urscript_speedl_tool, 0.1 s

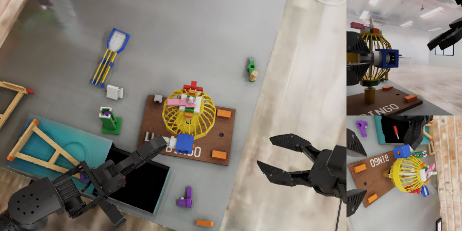R 221 832 200, -70 57 43, 53 0 85, 61. L -33 872 234, 81 3 59, -2 100 -3, 18. Camera 1013, 0 94 33, 100 0 0

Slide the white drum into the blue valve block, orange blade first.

speedl(in_tool([0.000, 0.000, 0.000, 0.00, 0.00, 0.00]), a=5) # right
rq_move(111) # right
speedl(in_tool([0.013, -0.002, 0.005, 0.00, -0.09, 0.01]), a=5) # left
rq_move(255) # left
